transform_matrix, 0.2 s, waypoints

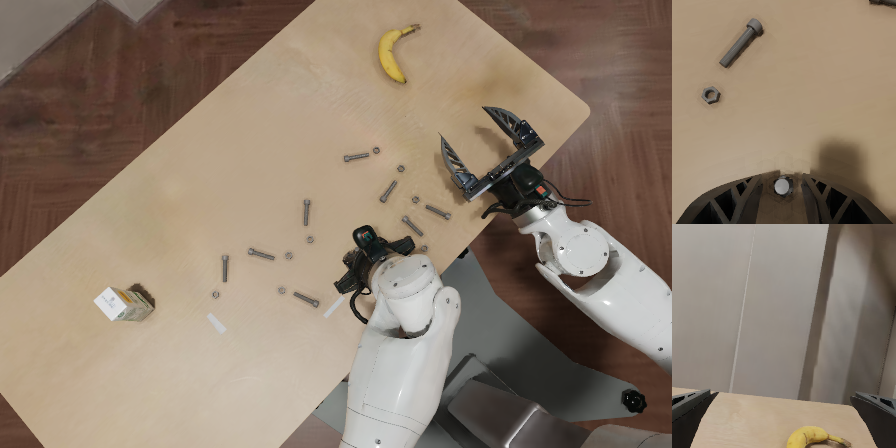R 504 -234 182, 99 -9 11, -10 -98 16, 79. L 494 16 47, 49 -9 -87, -19 -98 -1, 21. Camera 409 138 892, 17 -15 -97, -69 -73 -1
right matrix: -0.090 -0.103 0.991 0.504 0.173 -0.981 -0.087 -0.234 0.981 0.164 0.107 0.182; gripper: 0.079
left matrix: 0.850 -0.191 0.491 0.494 -0.169 -0.982 -0.089 0.016 0.499 -0.007 -0.867 0.047; gripper: 0.021

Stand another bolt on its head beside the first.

left matrix: 0.749 -0.403 0.526 0.536 -0.303 -0.914 -0.269 0.031 0.589 0.042 -0.807 0.087
